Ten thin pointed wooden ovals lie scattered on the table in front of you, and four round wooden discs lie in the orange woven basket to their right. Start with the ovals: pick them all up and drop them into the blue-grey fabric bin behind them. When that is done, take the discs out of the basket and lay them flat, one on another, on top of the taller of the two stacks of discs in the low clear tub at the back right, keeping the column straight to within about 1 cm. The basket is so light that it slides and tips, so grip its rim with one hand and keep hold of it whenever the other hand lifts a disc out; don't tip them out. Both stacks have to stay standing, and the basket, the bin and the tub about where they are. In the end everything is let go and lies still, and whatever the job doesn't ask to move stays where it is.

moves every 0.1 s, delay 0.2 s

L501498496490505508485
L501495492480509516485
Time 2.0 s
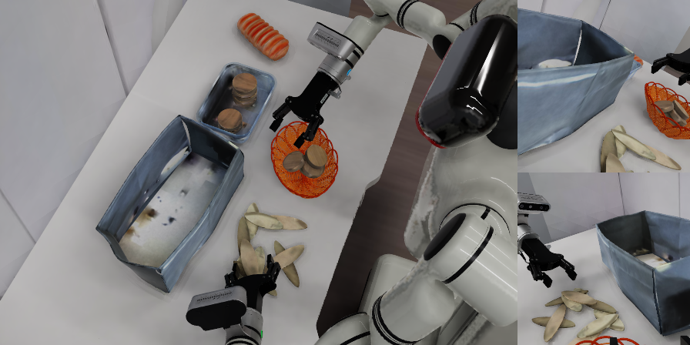C559 R513782440441543431432520570062e590727456 L498791376507546589593465511061e536729318

L505492494475515520491
L507494491472518521500
L504492490471521520500e506501496
L503492486470522517500
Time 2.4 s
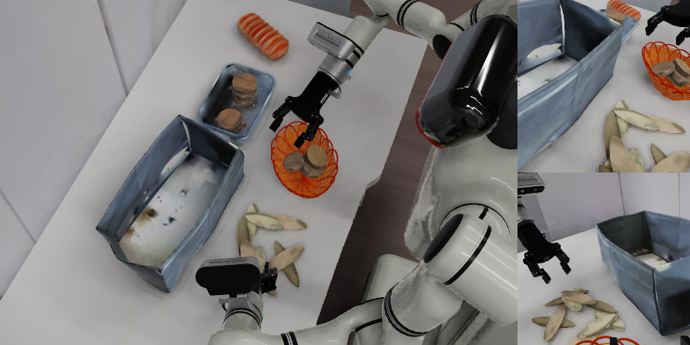C559 R513782440441543431432520570062e590727456 L498789372506572569600491501047e543731324

L499491484469524515500
L498490486468525513500
L497490488472523509500e461485506
L497490491475521506500e460482506
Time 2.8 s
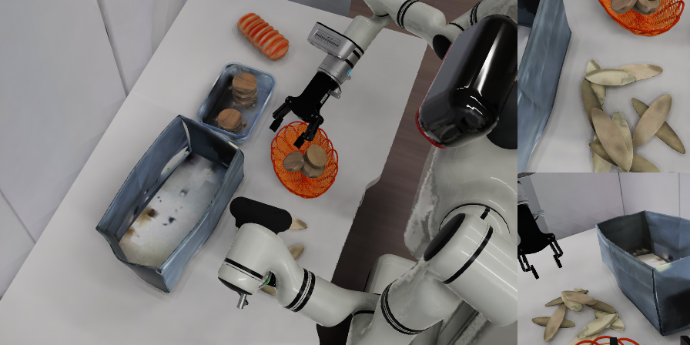C559 R513782440441543431432520570062e590727456 L500786367504596528594506467047e540730325

L495494491486512504500
L495496499497503502500
L498499499
hold
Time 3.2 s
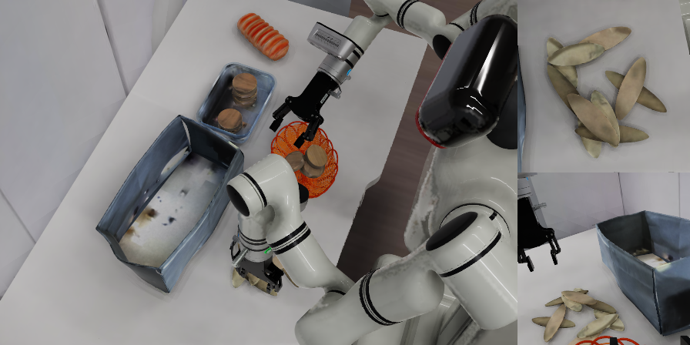C559 R513782440441543431432520570062e590727456 L500784364500600500584500445047e528725328

hold
hold
L498500504500486500500
L497501508500472500500
L498503514500465499500
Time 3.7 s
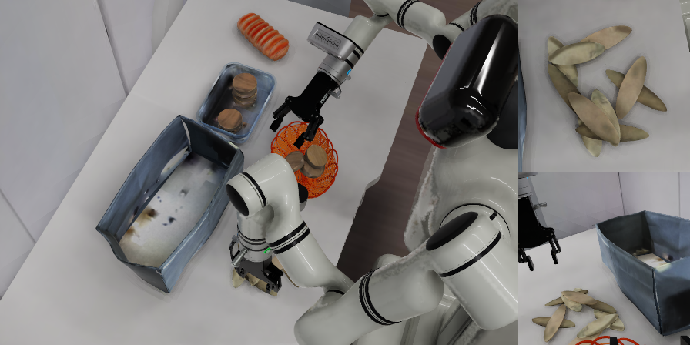C559 R513782440441543431432520570062e590727456 L499783364500600500586500450047e528725329

L498503517500461499500e499497513
L499502516500465500500e496496508
L497501513500471500500
L498501507500484500500
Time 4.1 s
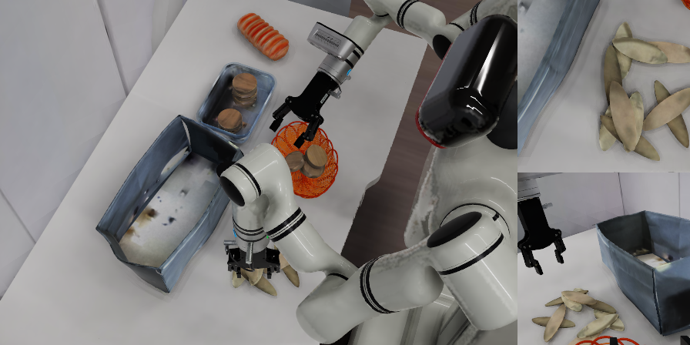C559 R513782440441543431432520570062e590727456 L498784369501600500600499503047e529725335

L500500504
hold
hold
hold
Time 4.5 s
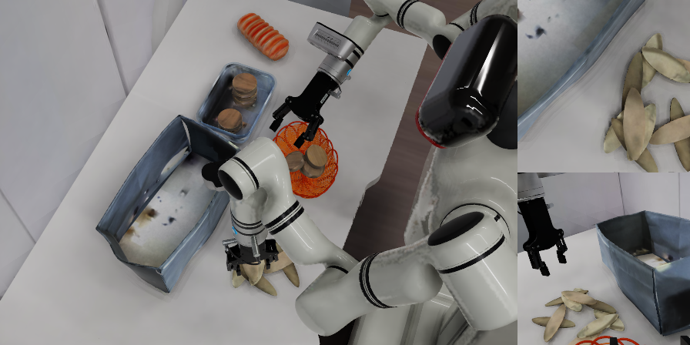C559 R513782440441543431432520570062e590727456 L498785371501600500597499522047e529724337

L499508509500499502500
L497516518500499504500
L498526525499499504500
L496532528499498505500
L497530520500499504500
L499526509
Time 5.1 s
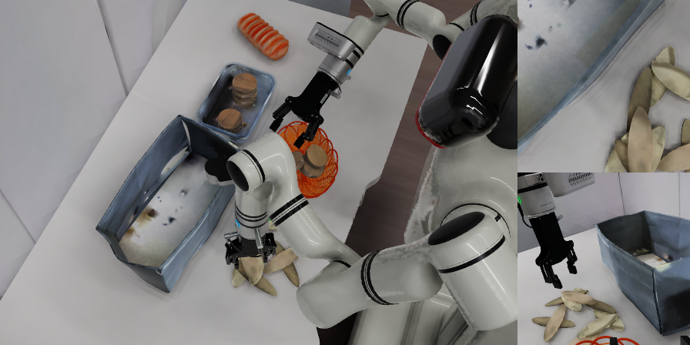C559 R513782440441543431432520570062e590727456 L496793378495600498596505526047e530724339

L500517502e492497495
L501509500e489495494
L497503498500500500474
L498500499500500500474
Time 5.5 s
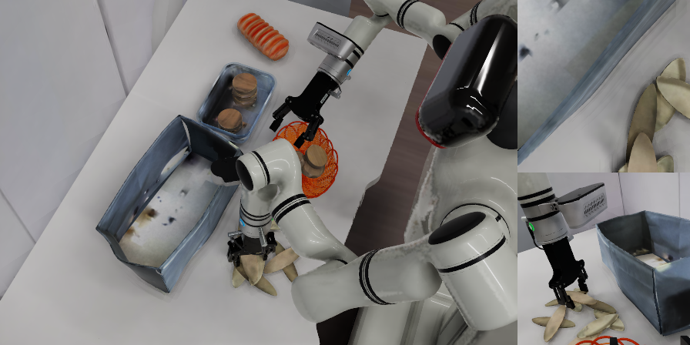C559 R513782440441543431432520570062e590727456 L496802383493600499596507526047e528724339

L500500500499501500485
L500500500499501500493e493496498
L500500500500500500493e494497497
L498500499500500500493
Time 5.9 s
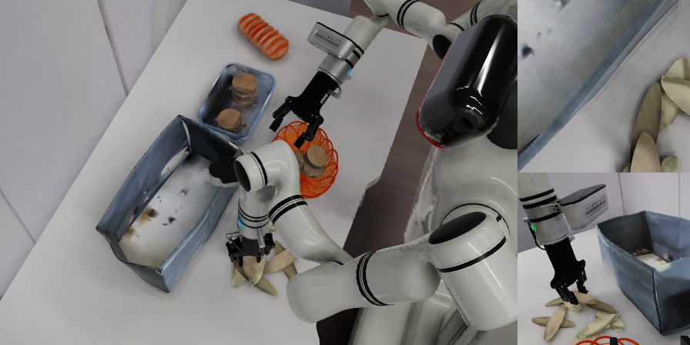C559 R513782440441543431432520570062e590727456 L496803382493600498596507526028e527723338

hold
L500487500
L499474501
L493455505503494502490
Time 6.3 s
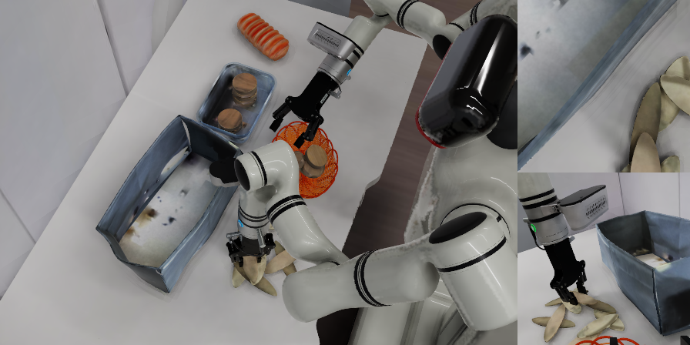C559 R513782440441543431432520570062e590727456 L496802382493600498596507526028e525722337

L488442508506488503490e477484496
L481440513507487503504e471476501
L474441515506488504500
L463456526506487504490
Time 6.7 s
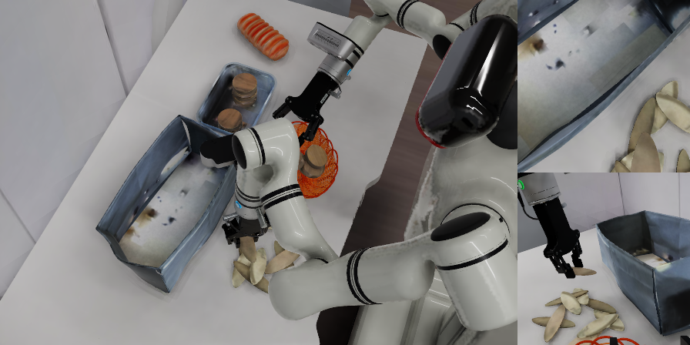C559 R513782440441543431432520570062e590727456 L493783385491600503592507539028e519717338

L455470535507487503490
L450486539507487503504e484466523
L448498541507487503500e488465526
L458501533506490502490
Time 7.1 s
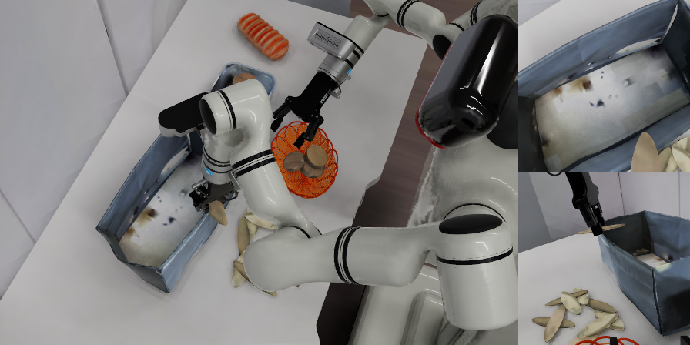C559 R513782440441543431432520570062e590727456 L477768396486599510582506557028e511706345

L469500526505493502490
L485500515503497501522
L496499506501500501522
L500500501500500500516
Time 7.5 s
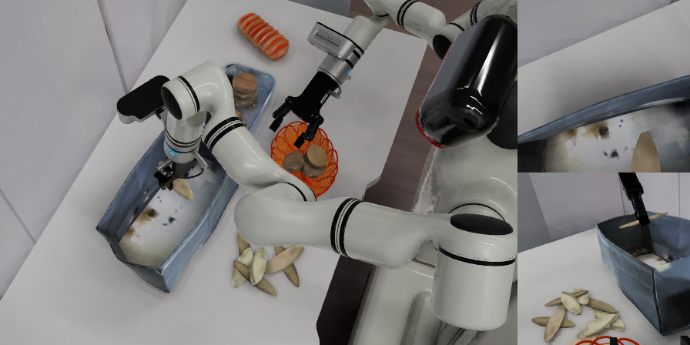C559 R513782440441543431432520570062e590727456 L462769408482597515573503568031e508695353

hold
hold
hold
hold
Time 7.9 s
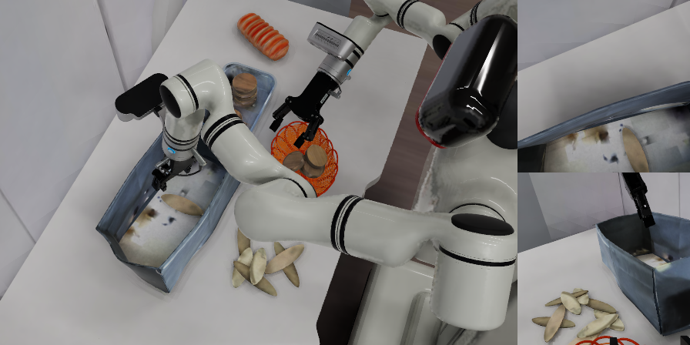C559 R513782440441543431432520570062e590727456 L461769408482597515573503569050e508694354

L514498499500497498500
L528496497499493496500
L548501492497489494500
L560503489496486492500
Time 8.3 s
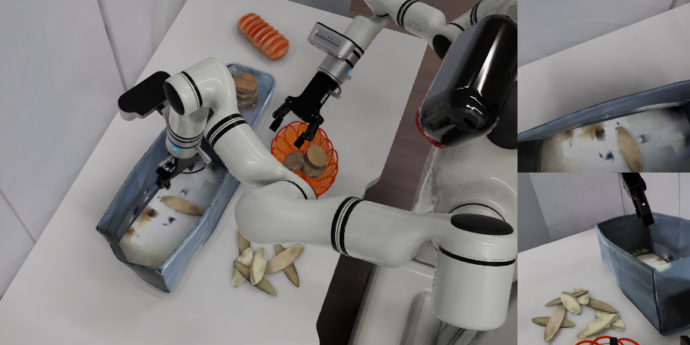C559 R513782440441543431432520570062e590727456 L465767409483597515570501572050e509696354

L566514489496486491500
L564522489496486492500
L560534491495486492500
L554542492495485492500e519521497
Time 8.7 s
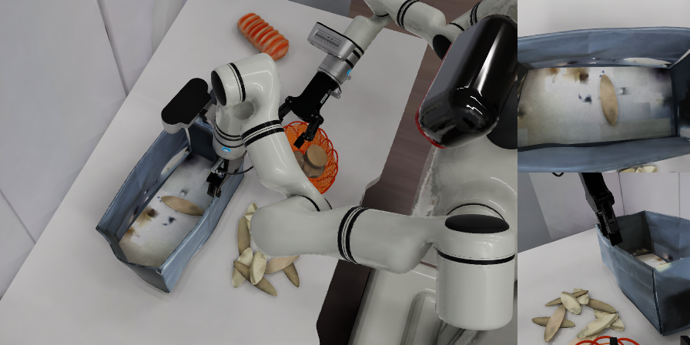C559 R513782440441543431432520570062e590727456 L488770405490599508552498585050e515705353

L539538494496488494500e510513495
L525530496497492495500
L511516498499496498500
L504505500
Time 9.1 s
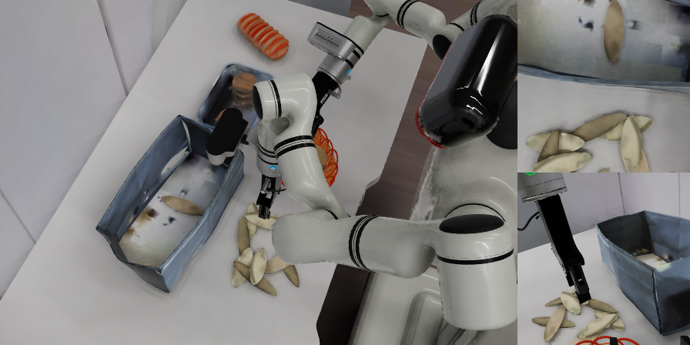C559 R513782440441543431432520570062e590727456 L507784403499600501534500594050e522713353

hold
hold
hold
L495509501499501500496
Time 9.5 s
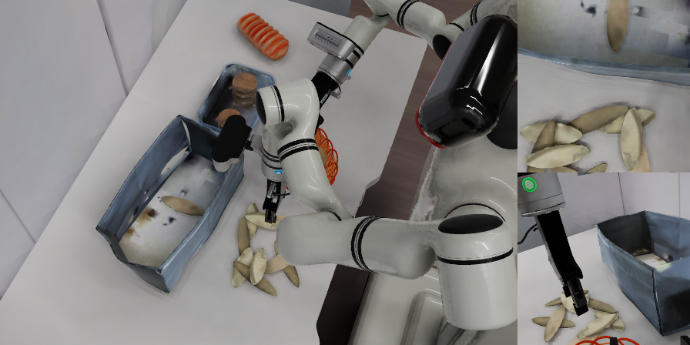C559 R513782440441543431432520570062e590727456 L509787403500600500532500595050e523714353

L490518502
L487526505
L486533506500502500500e494490506
L492529504e495491506
L494522503
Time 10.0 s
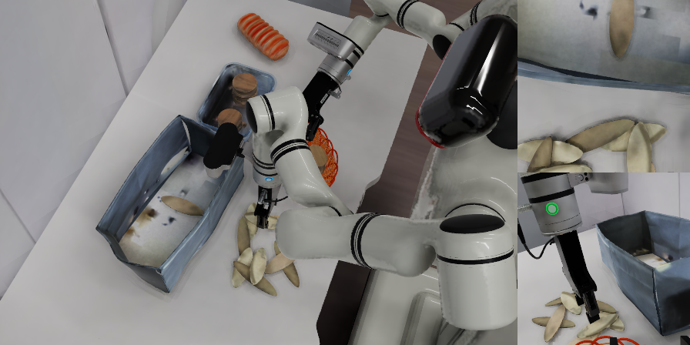C559 R513782440441543431432520570062e590727456 L504796403500600499534501594046e523713355

L498514502
L502507502
L502502502501500500475
L501501501501500500475e493496498
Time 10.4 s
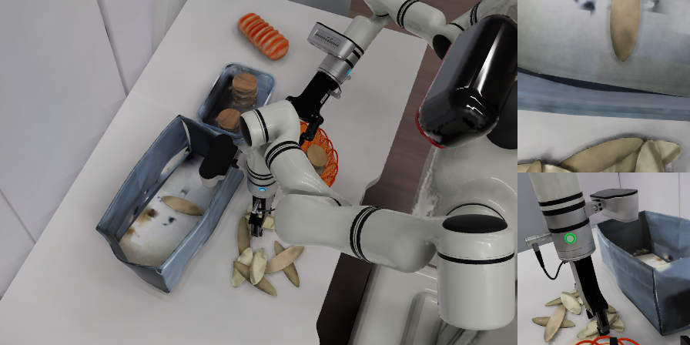C559 R513782440441543431432520570062e590727456 L502805404500600499535501594046e522710357

L502501500500500499485e493495498
L500500500500499499493
L501500500500499500493
L501500500500500500493
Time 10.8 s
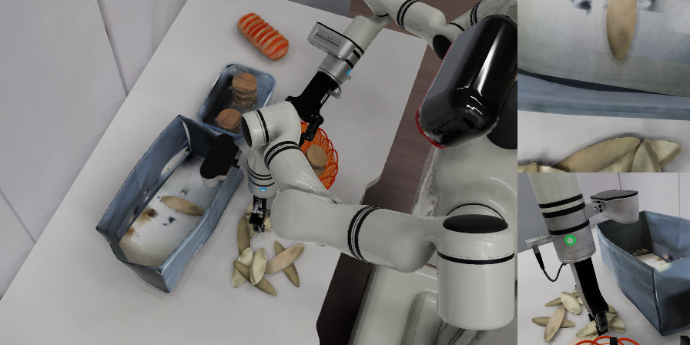C559 R513782440441543431432520570062e590727456 L502805404500600499535501594029e521709356

hold
L500488499
L500475499
L497457500502498502490
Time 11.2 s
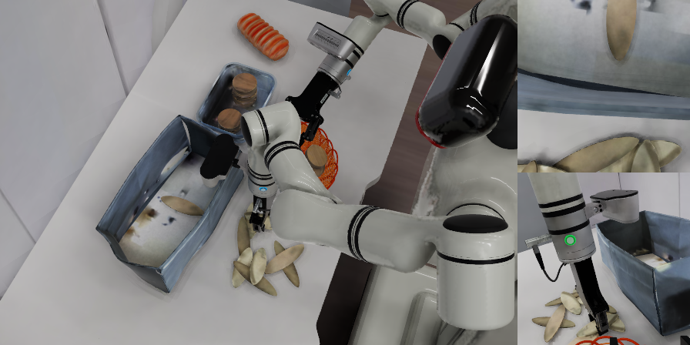C559 R513782440441543431432520570062e590727456 L503804405500600500535500594029e521709356

L496444500505497504490
L485441502506498506504e476485484
L476442503505497506500e475475492
L460454512505497506490
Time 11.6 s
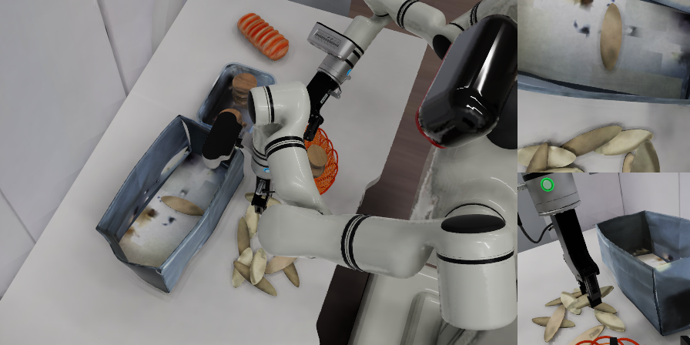C559 R513782440441543431432520570062e590727456 L502785406496600505533497594029e516708351

L449468519506497506490
L443484522506497506504
L441494525506497505500
L454498520505497504490
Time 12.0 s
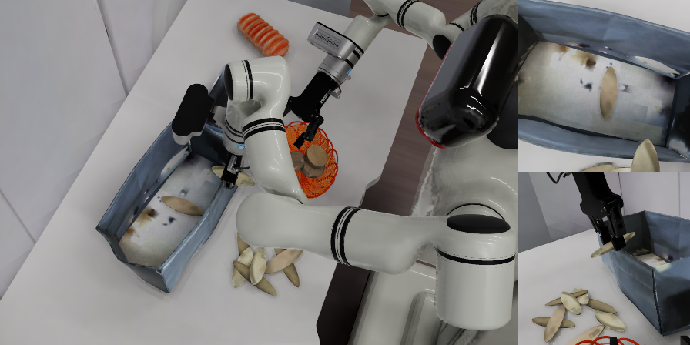C559 R513782440441543431432520570062e590727456 L485769411488599512529492595029e509698351

L467496516504498503490
L485499509502500501517
L496499505501500501517
L502500502501500500511
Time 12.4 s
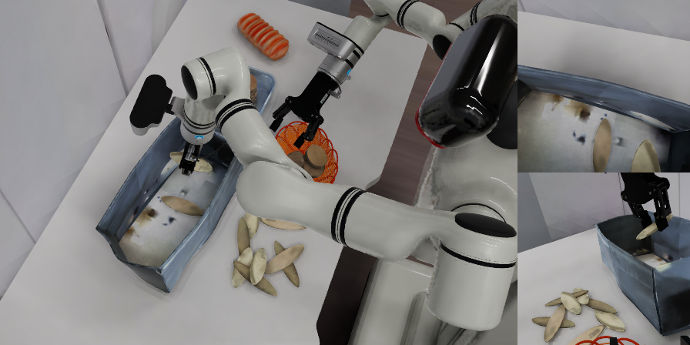C559 R513782440441543431432520570062e590727456 L468769417483597517527488596029e508690357

L501500501
hold
hold
hold
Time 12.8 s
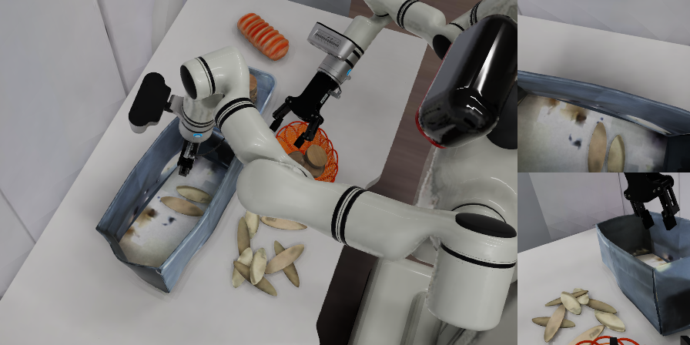C559 R513782440441543431432520570062e590727456 L467769419482597518527487595044e508690357

L515497496499499499500
L529495491498499497500
L547502482495499495500
L559508477493497494500
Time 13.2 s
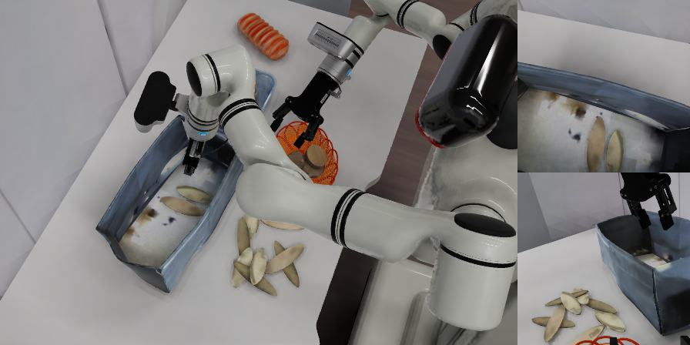C559 R513782440441543431432520570062e590727456 L472768418483597518526487596044e508692356

L565518478494498493500
L563526479494498493500
L560535479493497493500
L557539482494498493500
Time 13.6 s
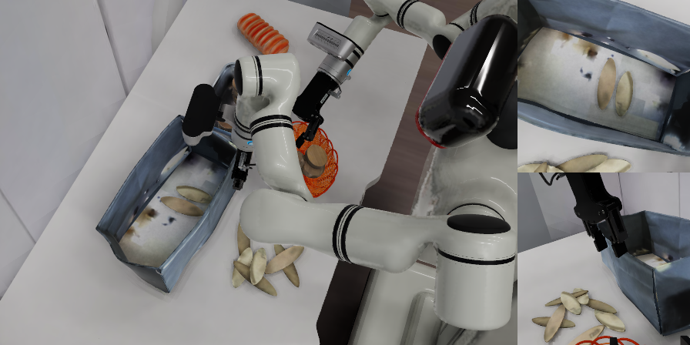C559 R513782440441543431432520570062e590727456 L495772410490599509521493598044e511701352

L544534486495498494500
L533527490496498496500e506508498
L516514495e499500498
L504503499
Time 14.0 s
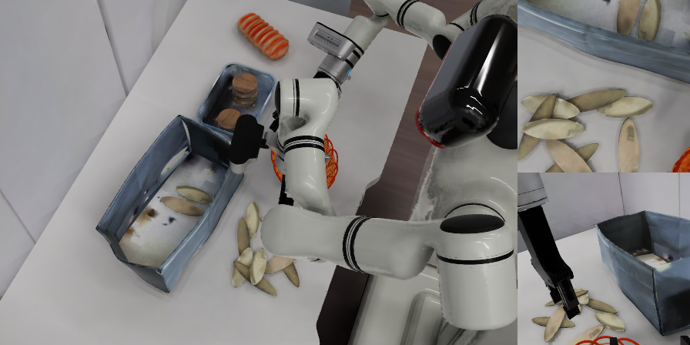C559 R513782440441543431432520570062e590727456 L515786404498600501517499599044e518710351

hold
hold
hold
L492508501
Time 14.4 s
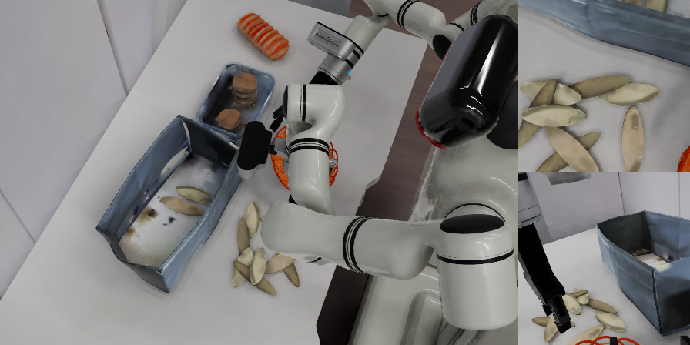C559 R513782440441543431432520570062e590727456 L518788403500600500516500599044e518710351

L484516503
L478525503
L476532505e499493507
L486530504e500494508
L494524504
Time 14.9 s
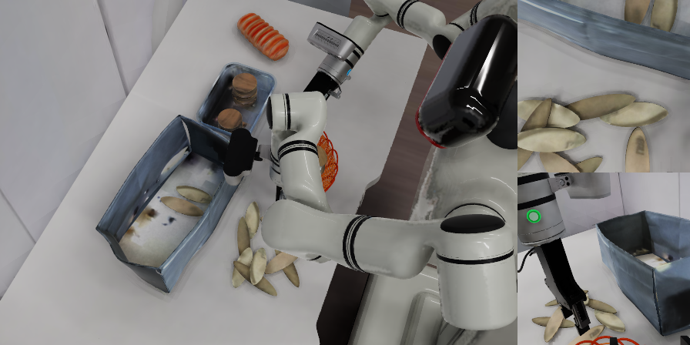C559 R513782440441543431432520570062e590727456 L511796404500600499517501599044e518710352

L501515502
L503508501
L502504501500500499477
L501502500500500499477
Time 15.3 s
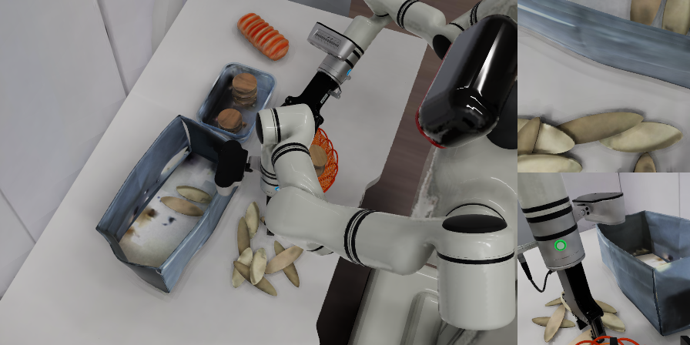C559 R513782440441543431432520570062e590727456 L508805405499600500516500599044e519709354

L502500501500500500486e495495499
L502500500500500500494e495495499
L501499500501500499494
L501500500500500500494
